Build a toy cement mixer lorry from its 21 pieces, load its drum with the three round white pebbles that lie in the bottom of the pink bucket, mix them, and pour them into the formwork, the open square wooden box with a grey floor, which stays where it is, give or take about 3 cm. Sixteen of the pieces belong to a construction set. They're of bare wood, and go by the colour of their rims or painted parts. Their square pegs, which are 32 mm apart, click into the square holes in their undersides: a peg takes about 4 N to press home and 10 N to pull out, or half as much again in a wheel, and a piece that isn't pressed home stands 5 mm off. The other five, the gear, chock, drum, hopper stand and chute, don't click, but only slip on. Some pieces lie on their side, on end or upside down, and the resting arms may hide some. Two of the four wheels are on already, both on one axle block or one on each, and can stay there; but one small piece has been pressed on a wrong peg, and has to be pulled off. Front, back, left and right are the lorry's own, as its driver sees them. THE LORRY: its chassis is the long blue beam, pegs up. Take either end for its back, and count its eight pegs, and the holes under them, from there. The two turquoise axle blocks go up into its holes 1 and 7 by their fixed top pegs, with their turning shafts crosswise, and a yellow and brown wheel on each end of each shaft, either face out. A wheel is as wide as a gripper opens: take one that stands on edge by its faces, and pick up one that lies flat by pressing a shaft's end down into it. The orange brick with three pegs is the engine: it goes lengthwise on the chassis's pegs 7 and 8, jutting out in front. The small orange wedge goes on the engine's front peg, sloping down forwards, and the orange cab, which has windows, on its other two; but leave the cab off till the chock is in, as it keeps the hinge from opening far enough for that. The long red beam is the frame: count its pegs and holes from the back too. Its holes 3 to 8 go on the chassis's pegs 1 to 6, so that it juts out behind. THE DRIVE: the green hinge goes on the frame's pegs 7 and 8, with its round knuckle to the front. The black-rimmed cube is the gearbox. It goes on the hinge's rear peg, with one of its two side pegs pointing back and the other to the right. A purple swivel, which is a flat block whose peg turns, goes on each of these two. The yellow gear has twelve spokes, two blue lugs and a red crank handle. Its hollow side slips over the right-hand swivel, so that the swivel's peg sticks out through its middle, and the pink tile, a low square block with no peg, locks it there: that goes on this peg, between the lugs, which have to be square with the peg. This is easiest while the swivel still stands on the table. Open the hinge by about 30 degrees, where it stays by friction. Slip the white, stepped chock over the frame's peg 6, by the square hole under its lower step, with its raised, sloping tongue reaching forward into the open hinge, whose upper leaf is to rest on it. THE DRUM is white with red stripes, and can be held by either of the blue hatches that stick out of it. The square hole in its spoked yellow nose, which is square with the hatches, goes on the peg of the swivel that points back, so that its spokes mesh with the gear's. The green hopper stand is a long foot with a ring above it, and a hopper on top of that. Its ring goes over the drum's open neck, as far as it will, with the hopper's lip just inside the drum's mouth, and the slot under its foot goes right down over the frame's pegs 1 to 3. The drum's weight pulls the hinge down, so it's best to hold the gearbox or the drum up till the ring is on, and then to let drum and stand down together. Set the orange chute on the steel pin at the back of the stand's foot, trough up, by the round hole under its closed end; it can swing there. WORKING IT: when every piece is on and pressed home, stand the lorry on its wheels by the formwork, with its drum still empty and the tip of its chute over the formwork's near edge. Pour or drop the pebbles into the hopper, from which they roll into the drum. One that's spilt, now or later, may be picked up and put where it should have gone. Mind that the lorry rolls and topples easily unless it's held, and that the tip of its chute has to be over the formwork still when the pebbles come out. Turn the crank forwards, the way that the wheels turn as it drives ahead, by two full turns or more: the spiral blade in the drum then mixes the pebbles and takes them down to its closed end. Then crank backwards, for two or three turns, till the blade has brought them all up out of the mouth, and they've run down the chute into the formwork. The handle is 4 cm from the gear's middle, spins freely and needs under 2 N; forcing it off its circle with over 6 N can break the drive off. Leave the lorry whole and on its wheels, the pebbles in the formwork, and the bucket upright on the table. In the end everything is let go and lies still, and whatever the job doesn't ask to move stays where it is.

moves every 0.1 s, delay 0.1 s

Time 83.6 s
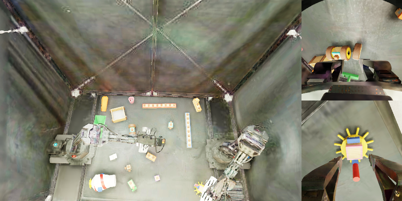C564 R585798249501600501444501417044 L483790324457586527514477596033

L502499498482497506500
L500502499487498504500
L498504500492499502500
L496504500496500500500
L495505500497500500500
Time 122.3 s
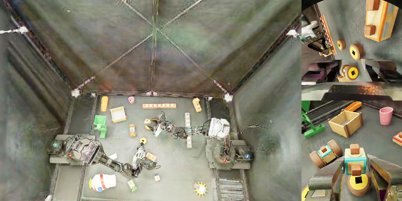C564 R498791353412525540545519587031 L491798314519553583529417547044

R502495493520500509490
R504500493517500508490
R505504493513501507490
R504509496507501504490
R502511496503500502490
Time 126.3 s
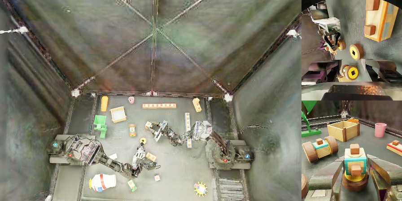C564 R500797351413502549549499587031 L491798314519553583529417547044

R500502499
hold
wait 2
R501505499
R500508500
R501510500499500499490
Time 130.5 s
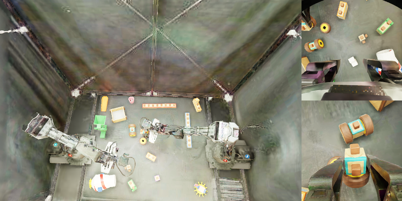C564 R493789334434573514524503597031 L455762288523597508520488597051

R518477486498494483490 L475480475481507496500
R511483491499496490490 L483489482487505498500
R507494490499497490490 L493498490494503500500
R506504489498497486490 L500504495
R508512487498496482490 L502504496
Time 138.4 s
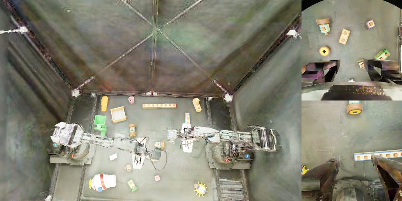C564 R552758310478597504505497600051 L494766291510599498513501599051

R523500497499502507500 L522506518500496501500
R510503499499501503500 L520507519500497501500
R501505500 L523510520500497501500
R499506500 L526515524500496502500
R498505500 L518508519500496501500
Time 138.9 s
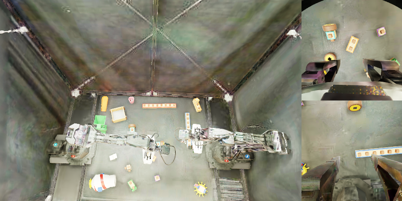C564 R558756310470595504506498600051 L505774299505600499509501600051

R498505500 L517508519500497500500
R498505500 L519511521500497500500
R499504501 L522516526500496502500
R499503500 L515508521500497501500
L513509521500497500500
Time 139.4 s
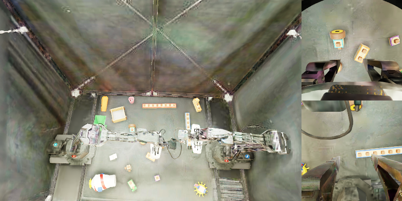C564 R558757310471596504507498600051 L512782306501600499505501600051

L513510519500498500500
L513512519
L511507518500497500500
L508499513
L505499508
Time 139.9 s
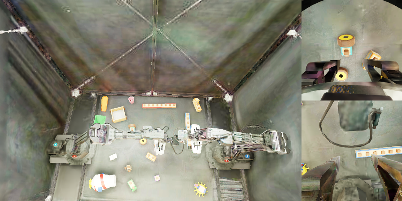C564 R558758310471596503507498600051 L517791313497600499503501600051

L504499506
L503500507
L502500507
L501500507
L500500507
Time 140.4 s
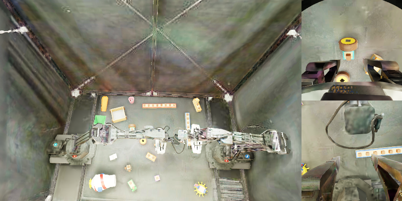C564 R558758310471596503507498600051 L518794314498600499503501600051

L500501507
L500501507
L500498506
L499495505
L499493504
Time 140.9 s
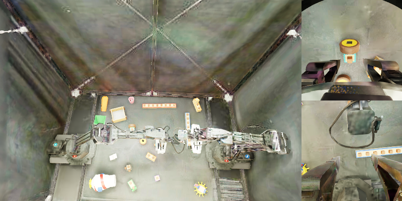C564 R558758310471596504507498600051 L519797315498600499503501600051

L499492504
L499492504
L499492503
L500491503
L501491501
L501492500
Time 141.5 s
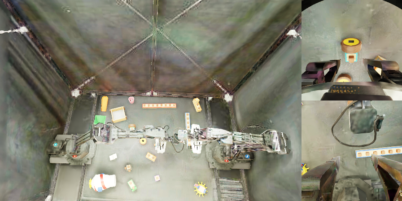C564 R558758310471596504507498600051 L518797316498600499502501600051

L501494500
L500497500
hold
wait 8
L500503499
L500506499
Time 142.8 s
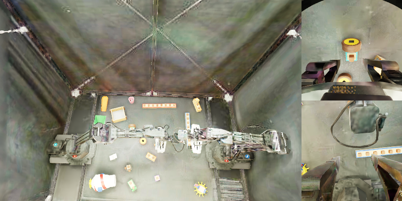C564 R558758310471596504507498600051 L518796316499600499502501600051

L500508499
L500509499
L499511499
L499513498
L499514498
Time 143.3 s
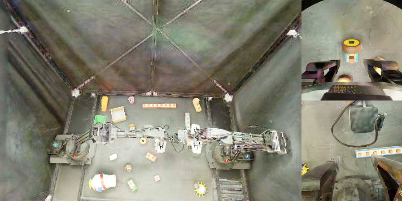C564 R558758310471596504507498600051 L519798316501600499502501600051

L499516498
L498516499
L497518499
L497520498
L497520498
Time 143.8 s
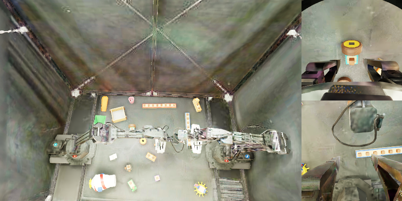C564 R558758310471596504507498600051 L519799316502600499502501600051

L497521498501500503500
L497522498501500503500
L497523498500500503500
L497522498500500503500
L496519497500500503500
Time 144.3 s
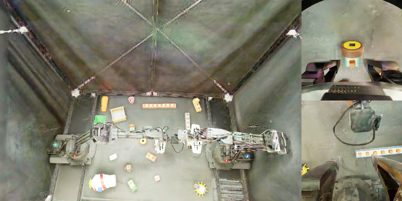C564 R558758310471596504507498600051 L519803316502600500502500600051

L496516497500500503500
L497514497500500503500
L497514498500500503500
L497514498500500503500
L497513497
L498509498
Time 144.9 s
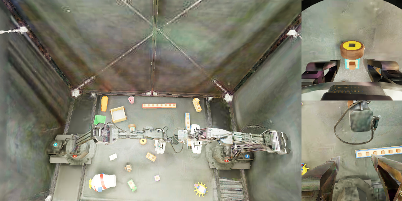C564 R558758310471596504507498600051 L518806316500600500502500600051

L499505498
L500502498
L500501498
L500500498
hold
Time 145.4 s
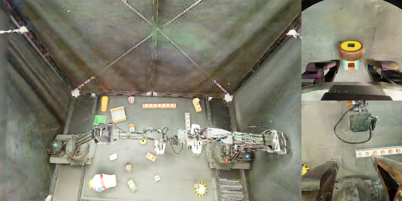C564 R558758310471596504507498600051 L518807316499600500502501600051

hold
L500500500500500500460
L500500500500500500460
L500500500500500500462
L500500500500500500470
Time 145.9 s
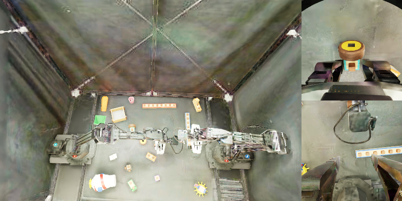C564 R558758310471596504507498600051 L518807316499600500502500600031

L500500500500500500470
L501499500500500500470
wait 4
L501486500499500499490
L502472500499500498490
L505466494496501493490
L508463489493501488490
